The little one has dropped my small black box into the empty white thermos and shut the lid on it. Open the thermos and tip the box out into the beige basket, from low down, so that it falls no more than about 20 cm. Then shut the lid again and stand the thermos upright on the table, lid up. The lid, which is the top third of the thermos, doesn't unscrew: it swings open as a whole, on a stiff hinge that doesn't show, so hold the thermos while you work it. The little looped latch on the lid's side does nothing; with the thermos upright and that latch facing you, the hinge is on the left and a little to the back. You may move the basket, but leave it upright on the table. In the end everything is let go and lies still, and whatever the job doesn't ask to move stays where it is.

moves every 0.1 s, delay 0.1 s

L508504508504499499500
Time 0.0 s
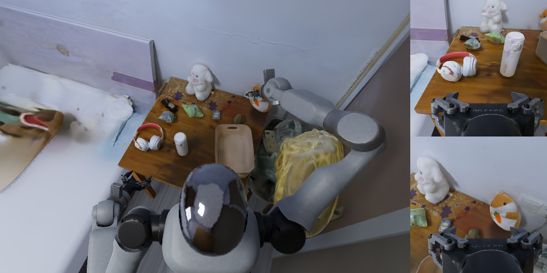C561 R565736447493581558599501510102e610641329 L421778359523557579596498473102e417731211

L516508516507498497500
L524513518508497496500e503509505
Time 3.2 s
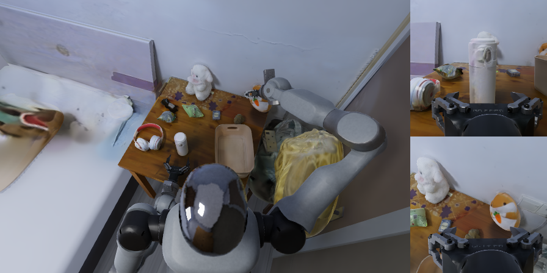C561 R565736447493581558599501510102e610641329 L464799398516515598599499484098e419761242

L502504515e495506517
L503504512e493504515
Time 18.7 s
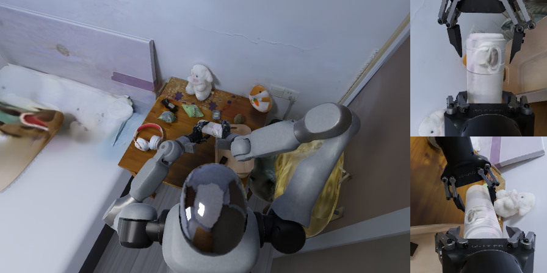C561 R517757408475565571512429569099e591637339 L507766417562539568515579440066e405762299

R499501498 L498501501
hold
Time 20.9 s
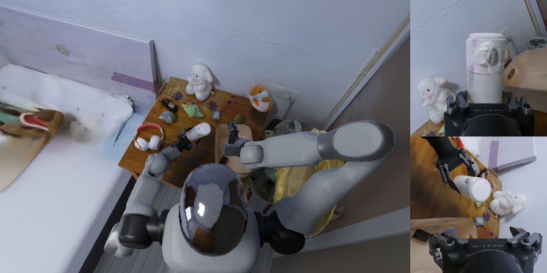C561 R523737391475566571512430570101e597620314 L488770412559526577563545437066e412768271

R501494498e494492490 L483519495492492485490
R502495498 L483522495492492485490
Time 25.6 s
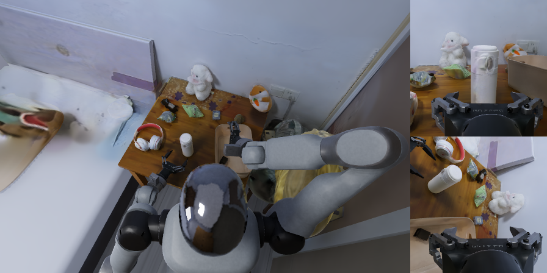C561 R523734390475566571512430570101e595616309 L466794394549518585587497451101e411758243

hold
hold
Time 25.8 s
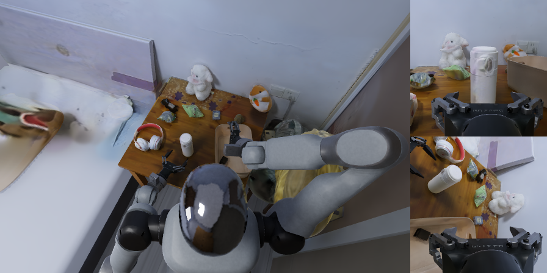C561 R523734390475566571512430570101e595616309 L466794394549518585587497451101e411758243

hold
hold
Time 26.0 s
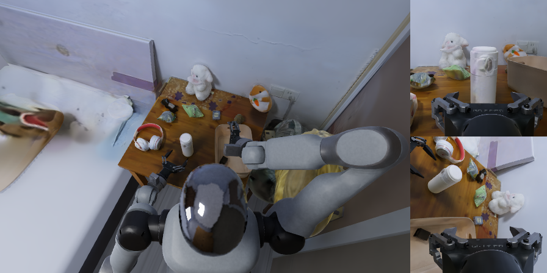C561 R523734390475566571512430570101e595616309 L466794394549518585587497451101e411758243

hold
hold
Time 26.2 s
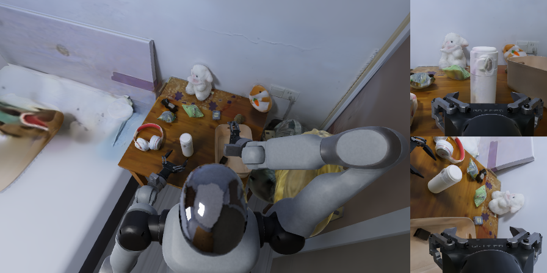C561 R523734390475566571512430570101e595616309 L466794394549518585587497450101e411758243

hold
hold
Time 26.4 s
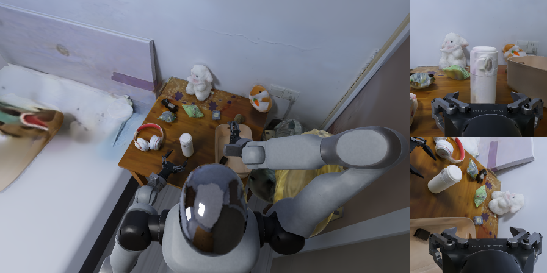C561 R523734390475566571512430570101e595616309 L466794394549518585587497450101e411758243

hold
hold
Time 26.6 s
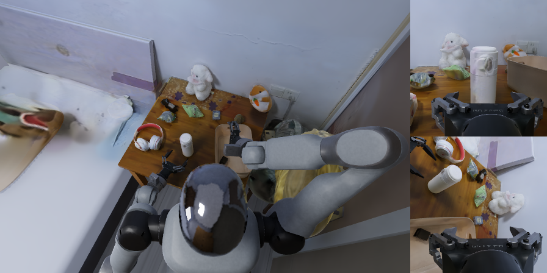C561 R523734390475566571512430570101e595616309 L466794394549518585587497450101e411758243

hold
hold
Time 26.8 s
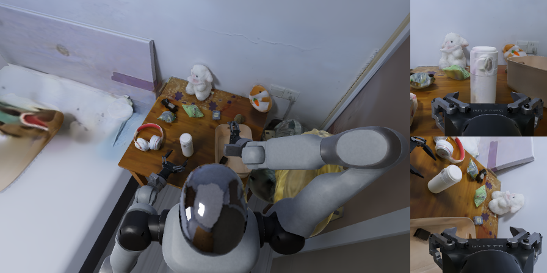C561 R523734390475566571512430570101e595616309 L466794394549518585587497450101e411758243

done
